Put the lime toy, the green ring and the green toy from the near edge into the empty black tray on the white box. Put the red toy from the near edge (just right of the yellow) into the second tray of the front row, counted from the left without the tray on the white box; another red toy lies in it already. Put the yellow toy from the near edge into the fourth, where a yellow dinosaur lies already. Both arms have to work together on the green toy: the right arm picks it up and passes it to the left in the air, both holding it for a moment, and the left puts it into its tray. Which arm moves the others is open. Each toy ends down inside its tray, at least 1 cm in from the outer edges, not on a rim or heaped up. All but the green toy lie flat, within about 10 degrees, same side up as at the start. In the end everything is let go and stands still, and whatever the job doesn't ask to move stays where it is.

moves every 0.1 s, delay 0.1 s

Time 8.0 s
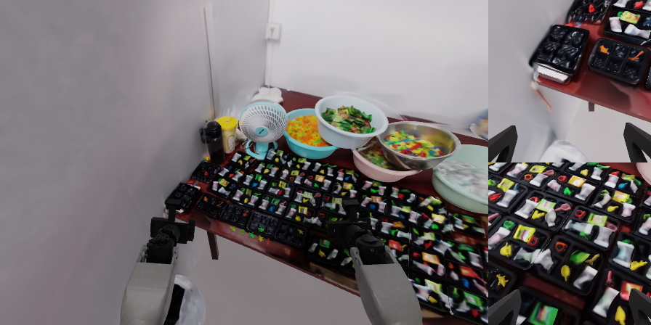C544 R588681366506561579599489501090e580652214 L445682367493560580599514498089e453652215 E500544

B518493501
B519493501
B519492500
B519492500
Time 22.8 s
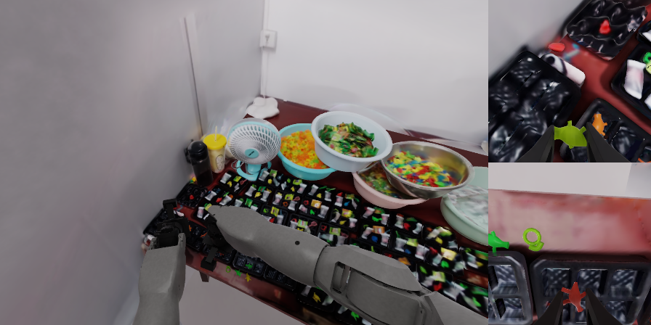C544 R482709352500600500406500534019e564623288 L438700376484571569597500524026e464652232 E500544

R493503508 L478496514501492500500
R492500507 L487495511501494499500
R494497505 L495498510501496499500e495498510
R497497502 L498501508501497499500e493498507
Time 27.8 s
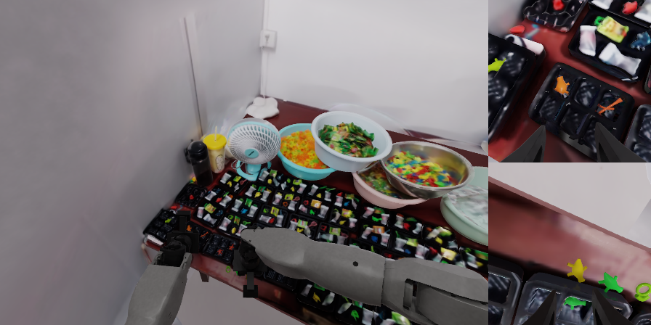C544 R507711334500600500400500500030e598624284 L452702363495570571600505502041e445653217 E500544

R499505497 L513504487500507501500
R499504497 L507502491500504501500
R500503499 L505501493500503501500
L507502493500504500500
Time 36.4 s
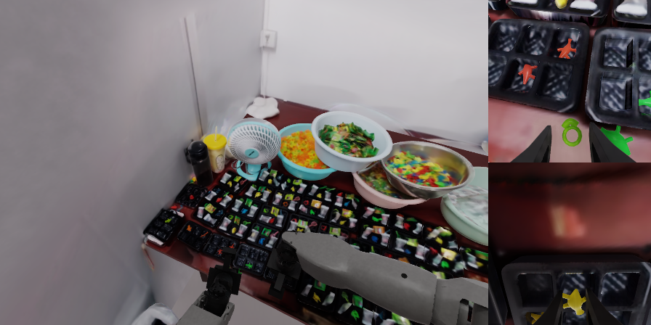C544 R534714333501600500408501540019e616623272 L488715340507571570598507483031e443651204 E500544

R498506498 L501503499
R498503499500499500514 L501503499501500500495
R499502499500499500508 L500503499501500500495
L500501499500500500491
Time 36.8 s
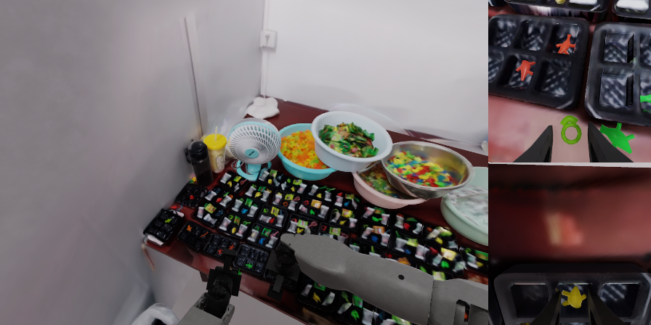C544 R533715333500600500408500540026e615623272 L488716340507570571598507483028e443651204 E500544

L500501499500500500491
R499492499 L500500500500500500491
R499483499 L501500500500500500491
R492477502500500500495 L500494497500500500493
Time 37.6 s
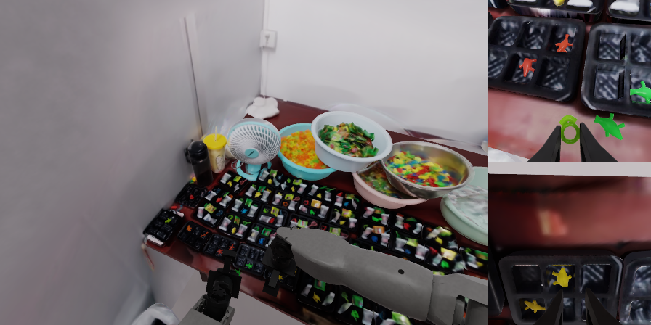C544 R529709335501600499408501539016e614624275 L488714337506571570598507484016e444652201 E500544

R463494507500500501494 L483484512501495500500
R466495508 L474489518501492500500
R468494510500502499500 L468492521500491500500
R466493510 L470492522500492500500
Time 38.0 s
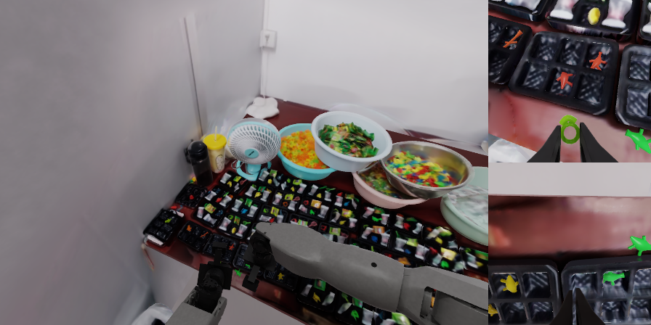C544 R515707337500600499408500540003e603626280 L479708342500571571599508492016e444652202 E500544

R464493509 L472491522501492500500
R464493509501501501500 L471492522501491500500
R478495506 L482495514500494499500
R487502501 L483495514500495499500
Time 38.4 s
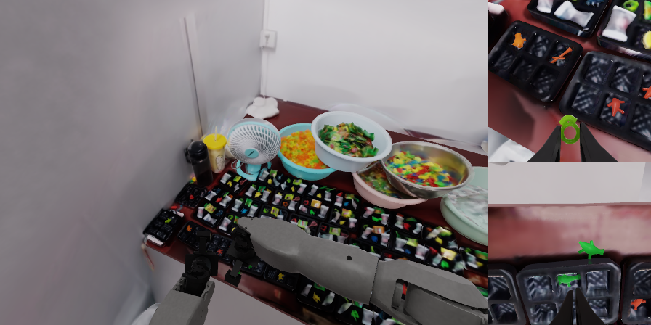C544 R502706339500600500409500541003e592627283 L466706349492570570600508503016e446653206 E500544

R492509499 L478494517500493500500
R493512499 L469493521500491500500
R494508499 L480492517501494500500
R494506497 L483493516501494500500
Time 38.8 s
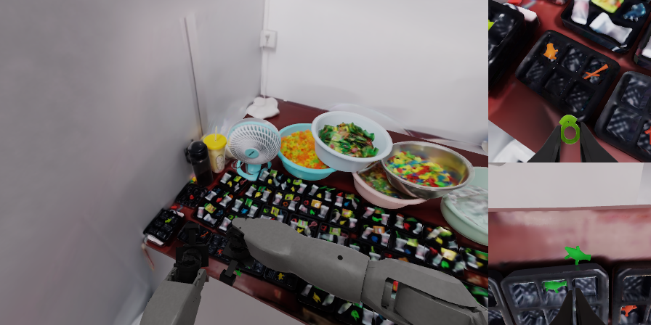C544 R499707340501600500410501543003e587626282 L456703355486571569599508512016e445652211 E500544

R497506497 L478495517500493500500e499500517
R498507497 L470494521500491499500e499499521
R499505497 L479492517501495500500
R499503498 L475491518502494501500
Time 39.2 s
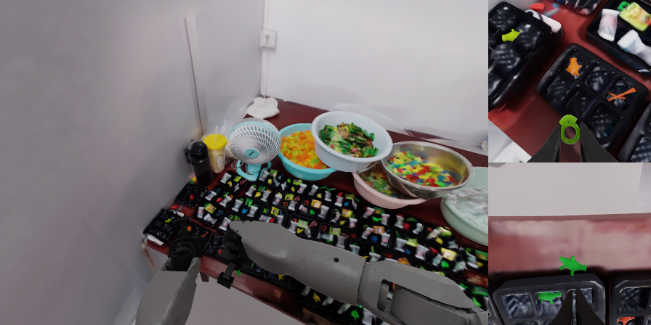C544 R498709339500600500410500543003e586627282 L448702361481571567598507521016e445652217 E500544

L475495518501493500500
L468496520500491500500
L479495514500494500500
L483493516501495500500
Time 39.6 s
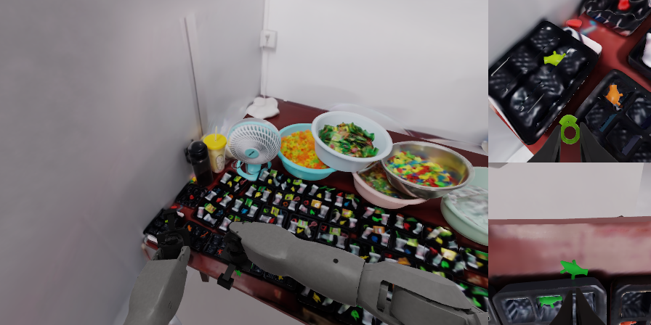C544 R497709338500600500410500543003e585627281 L436701366473571565595508530016e445652223 E500544

L482497515501494500500
L479499514500493499500
L481497513501494500500e496497516
L487495512501496500500e494497513
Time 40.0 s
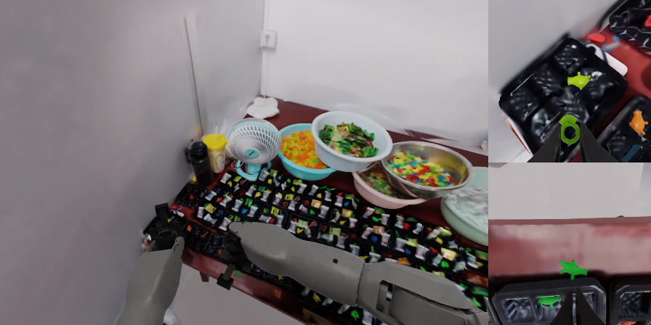C544 R497710338500600500410500543003e585627281 L429701371468571563592508537016e446651228 E500544

L491499509501497500500
L489501507
L490501506500497500500
L492500506
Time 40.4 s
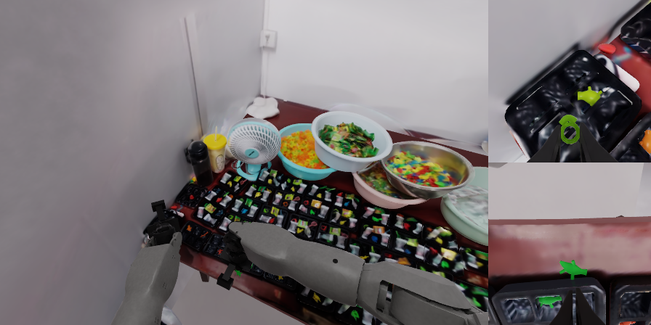C544 R497710338500600500410500543003e585627281 L426702373466571562591508541016e445651232 E500544

L493499506
L493500506501498500500
L492501505
L495499504
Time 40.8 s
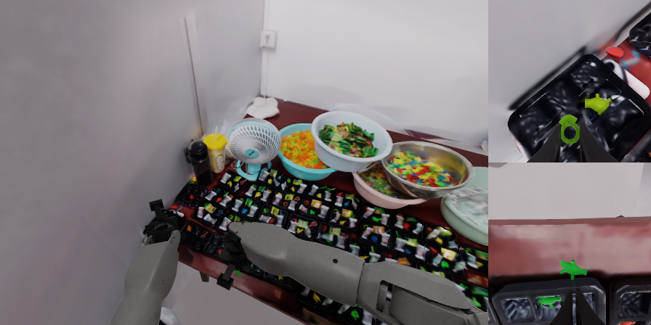C544 R497710338500600500410500543003e585627281 L423703375465571561590508542016e445650234 E500544

L498497504
L499497503
L499497503
L499498502
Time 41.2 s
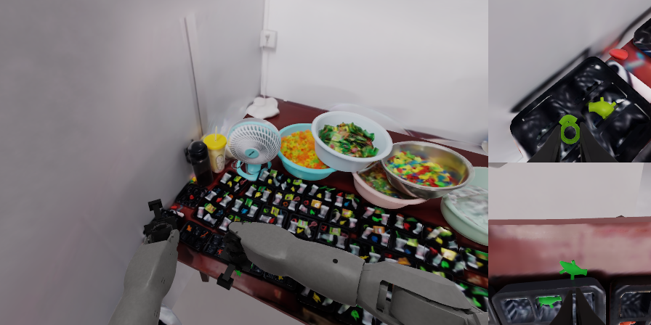C544 R497710338500600500410500543003e585627281 L422703375465571561590508543016e445650234 E500544

L499498502
L499498502
L499498501
hold
hold
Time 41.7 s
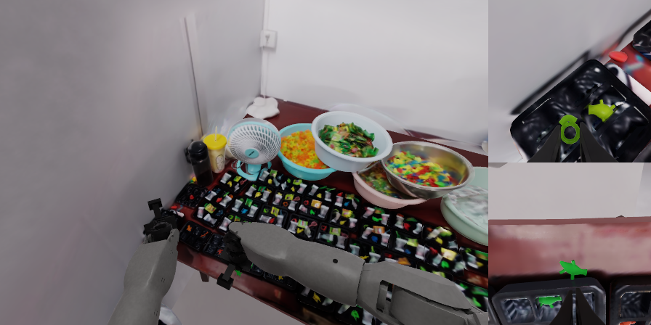C544 R497710338500600500410500543003e585627281 L422702376465571561590507543016e445650235 E500544

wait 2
R500504497500501500500
R499509493500502500500
R499512493
R499513494
R499510497
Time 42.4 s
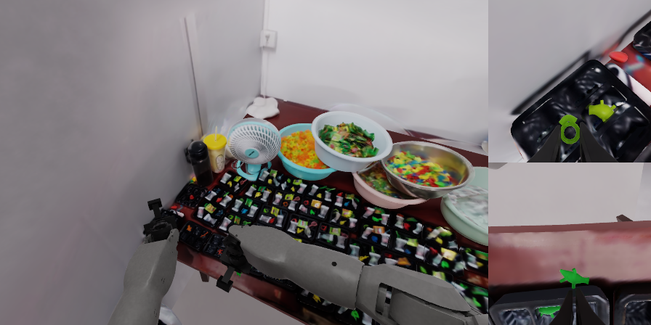C544 R497713337500600500410500544003e585628280 L422702376465571561590507543016e445650235 E500544

R499507499
R499505499
R500505499
R501505498
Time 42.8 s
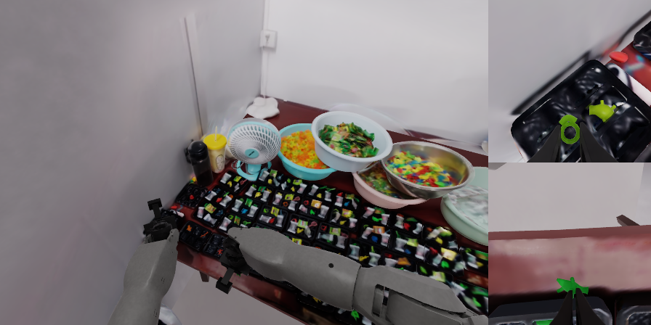C544 R497715337500600500411500545003e583629280 L422702376465571561590507543016e445650235 E500544

R501503498
R500502495
R499502492
R500502491
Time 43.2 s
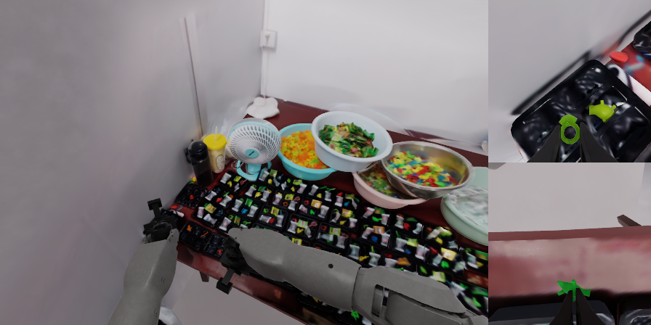C544 R497715337500600501411500545003e583629280 L422702376465571561590507543016e445650235 E500544

R500503488
R501500491
R502496495
R502491498
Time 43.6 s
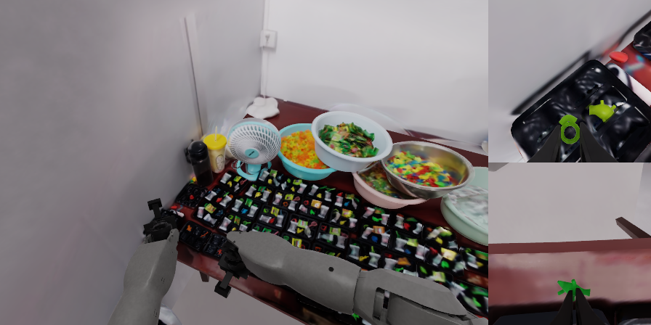C544 R496715335500600501410499544003e584629279 L422702376465571561590507543016e445650235 E500544

R502486500
R502487504499500500536
R503488510500500500536
R502489513500500500522
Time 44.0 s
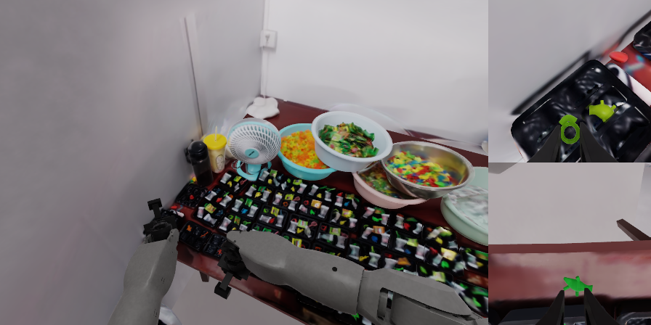C544 R496712334500600500410500544026e585629279 L422702376465571561590507543016e445650235 E500544

R502492511
R502496507
R501501502
R500504499
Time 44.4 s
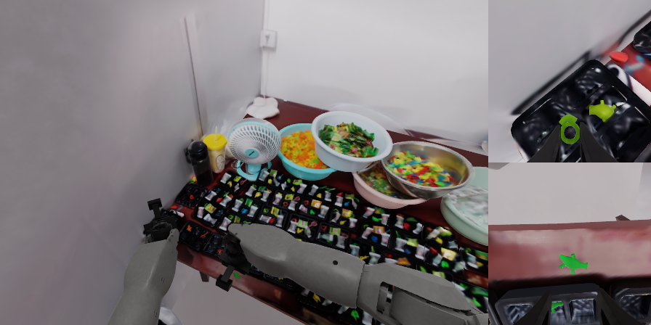C544 R497710337500600500410500544038e585628281 L422702376465571561590507543016e445650235 E500544

R499506498
R499504498
R498501498
R499501497
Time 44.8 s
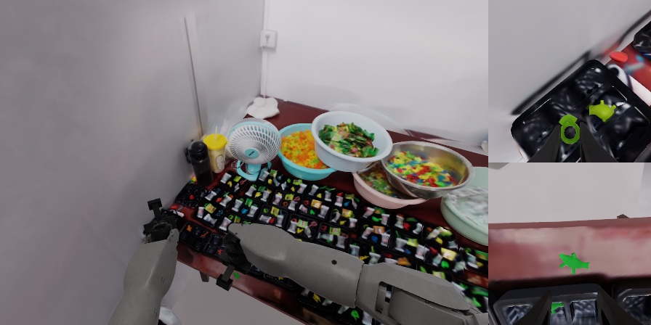C544 R497711338501600500410501545038e585628281 L422702376465571561590507543016e445650235 E500544

R499501497
R499501497
R500501498
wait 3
R497504494 L504505501
R494509488500499500500 L507510502
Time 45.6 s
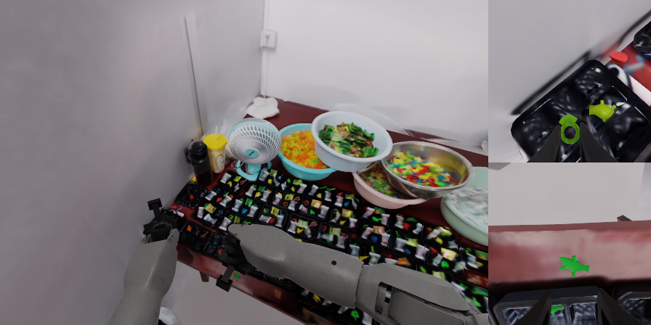C544 R497711337501600500410501544038e584628281 L422702376465571561590507543016e445650235 E500544

R495512489 L506512501
R497511494 L505510501
R500508501 L504507501
R501506503 L502505502
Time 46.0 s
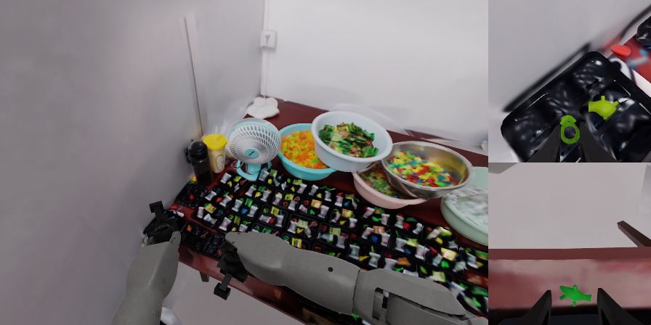C544 R495715333501600499410501543038e583629279 L422706375464571561590507544016e445650235 E500544

R501504502 L502502502500499500514
R499503501 L503500502500499500508
R499502501500500501495 L504499502
R499502501500500500495 L503500501
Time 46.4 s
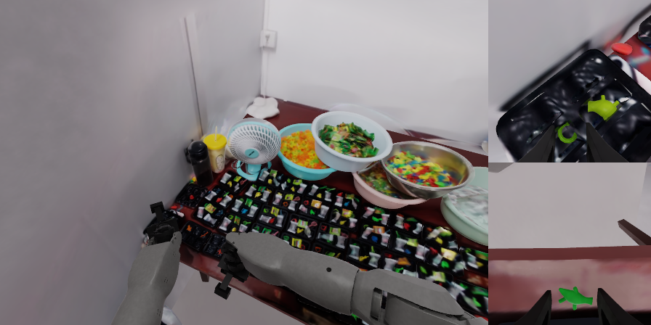C544 R496717334501600499410501543037e583630279 L423707376464571561589507544025e446650236 E500544

R499502501501500500491 L502489501
R498501501501500501491 L501478501
R498501501501500501491 L508474498503506500500
R499501501501500501491 L515477495505511499500
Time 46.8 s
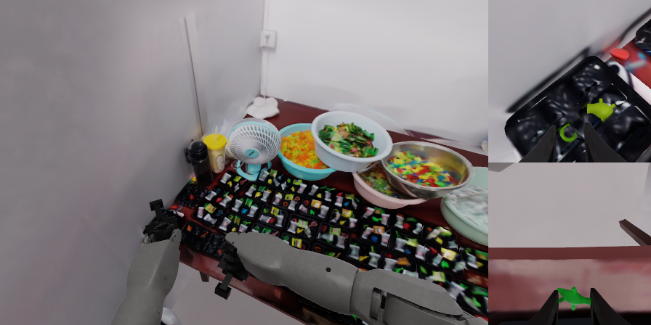C544 R496717334501600499410502543026e582630279 L423702377464570562590507544024e445650235 E500544

R498495498500500501495 L518489488505515500500
R498488496500500501495 L515499483505516500500
R500479497501500503495 L516498484506517500500
R502473500502499506505 L515495486506517501500
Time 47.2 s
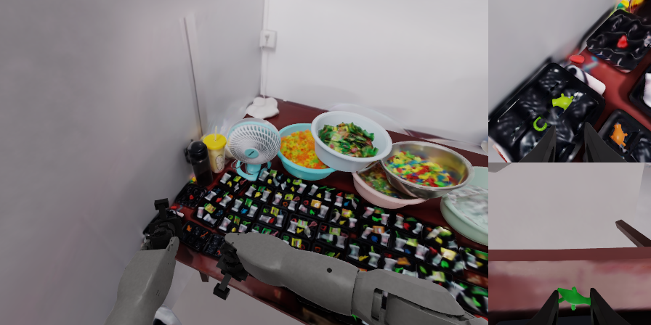C544 R494716333499600500409499541026e585631280 L433698373480565573597501525024e439651226 E500544

R508477505503498511500 L517494488507517501500
R511484506504498515500 L517495488507517500500
R514491503503497515500 L517495488506517500500
R515495500503497515500 L517496486506517500500
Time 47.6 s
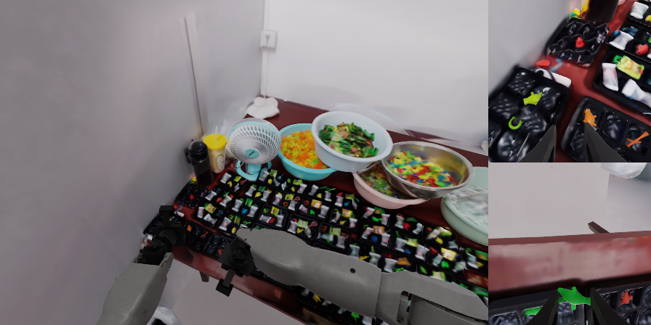C544 R493705335479598505410479538026e595628277 L441694370501557582600499499024e426647219 E500544

R512494501503497515500 L518495487506517499518
R510493501503497515500 L518496487506517499518
R510492503503497516500 L518497488506517499510
R510492503504496516500 L519497488506517498500
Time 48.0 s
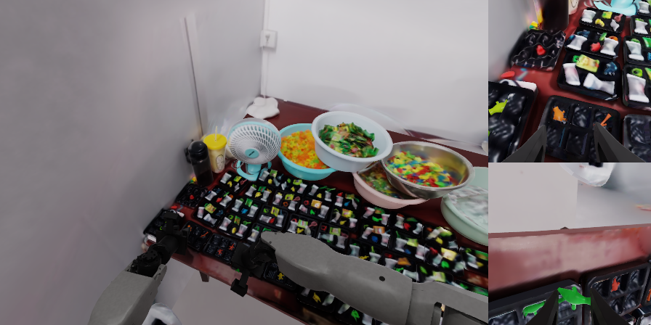C544 R495703336456589509417455532026e606628271 L449692366523549584597498475040e416644215 E500544

R511494502504496515500 L519497488506517498500
R512495502504497514500 L519498488506517498500
R511494503504497515500 L518500488505517498500
R510494503504497515500 L518499489505517498500
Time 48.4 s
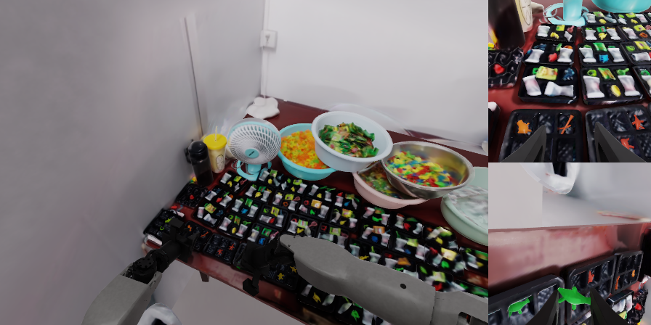C544 R496699336434574510430433524026e614628266 L459690360546540579587497451040e410640215 E500544

R509494503503497515500 L517497491506517497500
R511496504503497515500 L517495492506517496500
R510495504504496515500 L518497492505516496500
R509495504504497515500 L519498491505516496500
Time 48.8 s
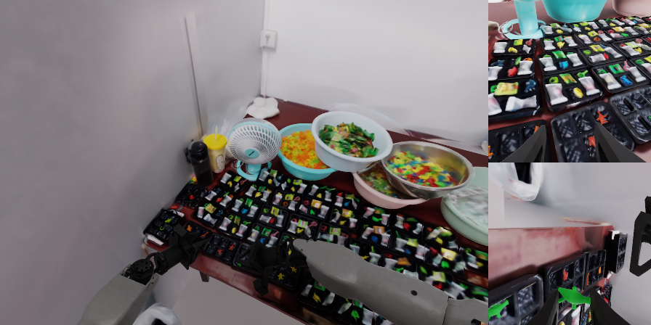C544 R497695337416554510448416516026e618628263 L468689355567531567571497430040e407639218 E500544

R508495504504497515500 L520498491504517496500
R508495504504497515500 L519498492504517496500
R508495504504497515500 L519497493504516495500
R507495505504497515500 L520497493504516494500
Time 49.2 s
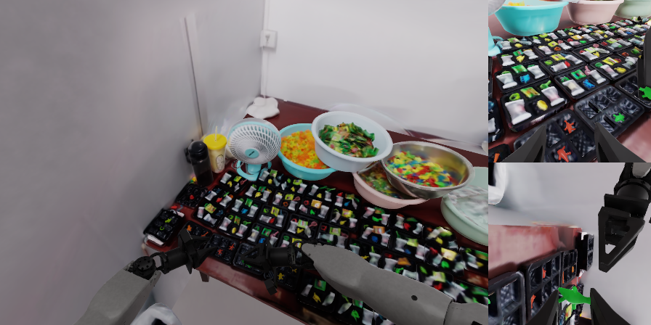C544 R500691338405530508470405509026e618628261 L476689350584523550551498414040e408638224 E500544

R504494504504496515500 L522498492503516494500
R502494504504496514500e489499513 L524498492502517493500
R501496504504497512500e489498514 L523497493502517493500
R502494508504498508500 L521497495503515494500
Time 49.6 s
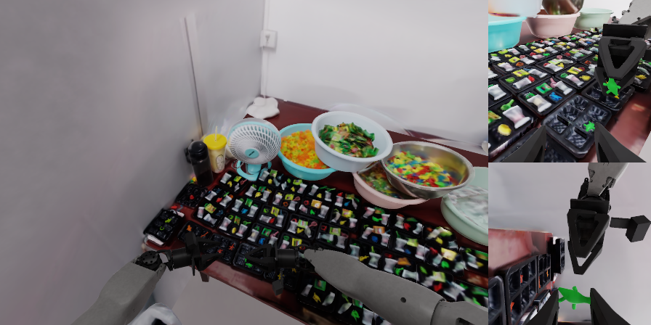C544 R503689337400507504493400504026e615629263 L484689345595513527528497404040e411639232 E500544

R501492511503500505500 L514497499502509496500
R500496507 L512498499501507496500
R499499503 L512499496501508496500
R499499503 L512501495501508497500
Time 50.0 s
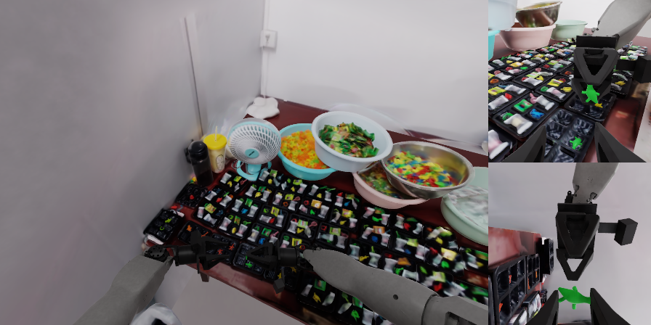C544 R503688339400499503501400501026e613629265 L489688343599506513513498401040e416640238 E500544

R500500503 L512498497501507497500
R500499502 L508498499501504498500
R500499502 L506499500501504499500
L507500497500505498500
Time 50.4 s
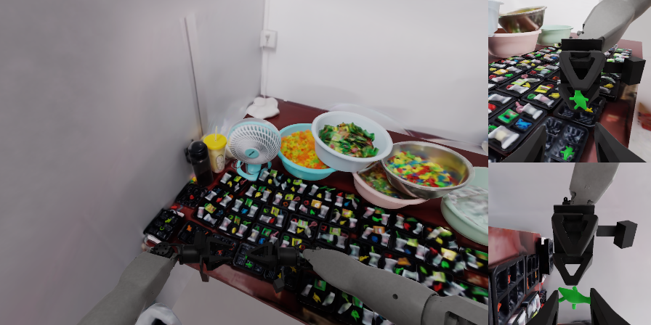C544 R503687340400499503501400501026e613629265 L493688341600503504504499400040e420641242 E500544

L508500497500505498500e512503508
L510499498501505497500
Re501496504 L508499498501503498500
Re501496504 L504499501
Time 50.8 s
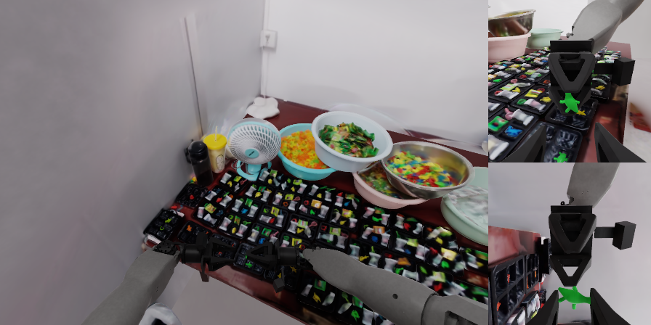C544 R503688340400500503500400500026e613629265 L495688340600501498498500400040e423641244 E500544

R501499501
R501499502
R500501499
hold
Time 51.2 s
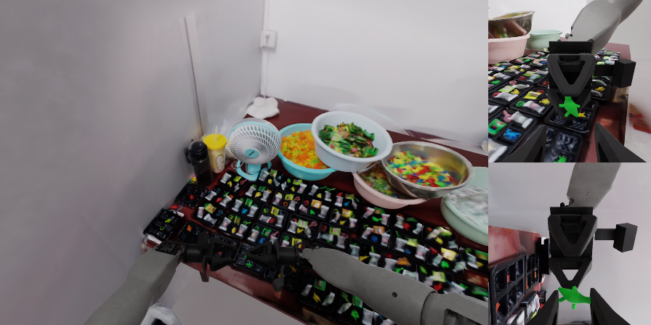C544 R503687340400500503500400500026e613629266 L496688340600500497497500400040e424641245 E500544

hold
hold
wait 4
L506499500499500500500
L512499500498500500500
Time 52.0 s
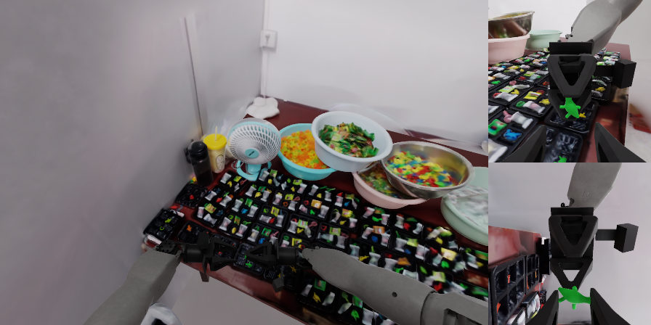C544 R502688340400500503500400500026e613629266 L496688340600500497497500400040e424641245 E500544

L510499500
L511498500
L512499500
L511499500
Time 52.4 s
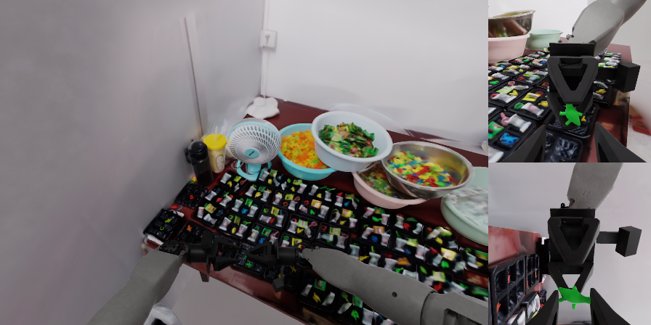C544 R502688340400500503500400500026e613629266 L499688340600500498498498400040e425642245 E500544

L508499499
L507499500
L507499500
L507499500
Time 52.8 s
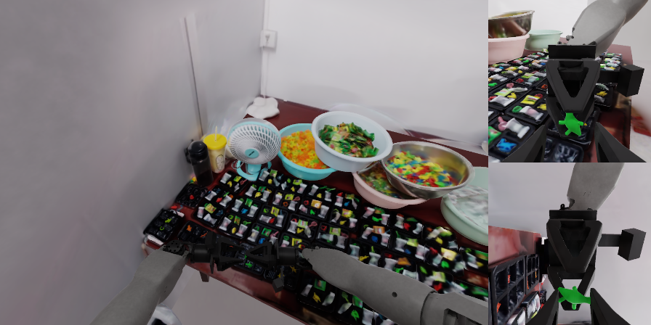C544 R502688340400500503500400500026e613629266 L502688340600500498498498400040e426642245 E500544

L508499499
L507500500
L505500500500500500495
L503500500500500500495
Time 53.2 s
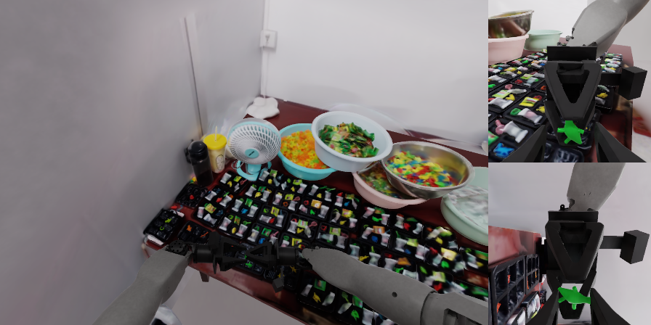C544 R502688340400500503500400500026e613629266 L504688340600500498498498400039e427642245 E500544

L501500500500500500491
L501500500500500500491
L501500500500500500491
L501500500500500500491
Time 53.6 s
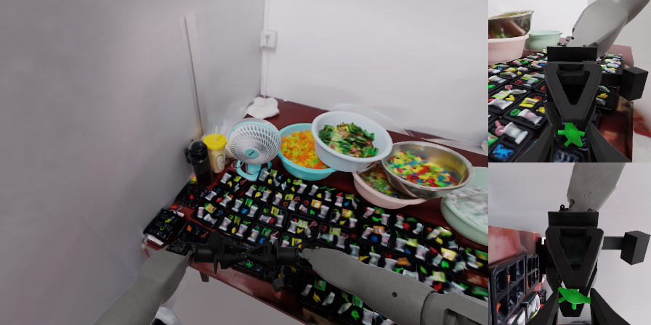C544 R502688340400500503500400500026e613629266 L504688340600500498498498400026e427642245 E500544

L500500500500500500491
L500499500500500500491
L500500500499500500491
L500500500499500500495
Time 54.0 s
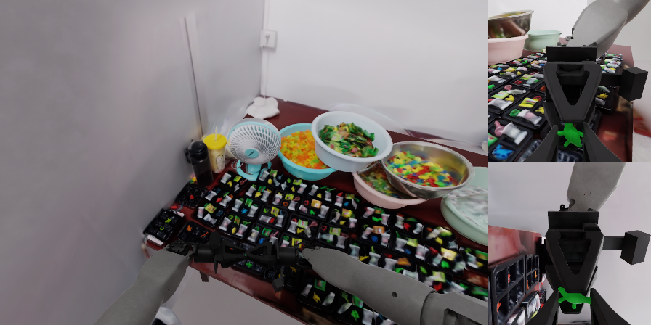C544 R503688340400500503500400500026e613629266 L505688340600500497497498400020e427643245 E500544

L500499500500500500495
L500500500500500500495
L500500500500500500505
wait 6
R500499500500500500521
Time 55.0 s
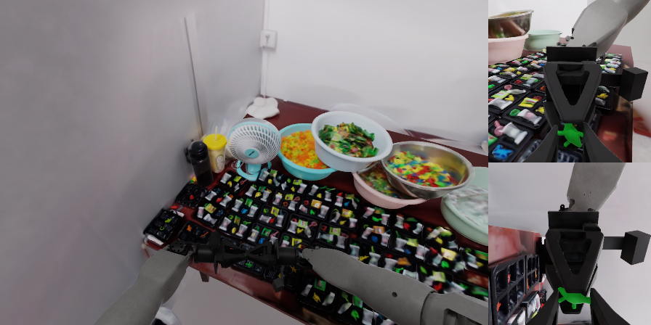C544 R503688340400500503500400500026e613629266 L505688340600500497497498400020e427643245 E500544

R500499500500500500521
R500499500500500500514
hold
hold
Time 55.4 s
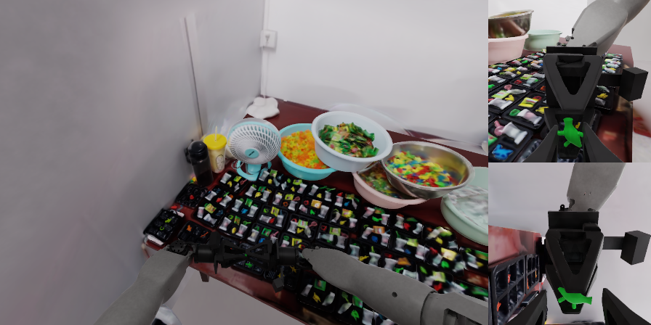C544 R503688340400500503500400500046e613628266 L505688340600500497497498400020e427642245 E500544

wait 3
R500500501
R507500500 L489500501500501502500
R514500500 L477500502500501503500
R526501500 L467502506501502510500
R534501499 L459504511502502516500
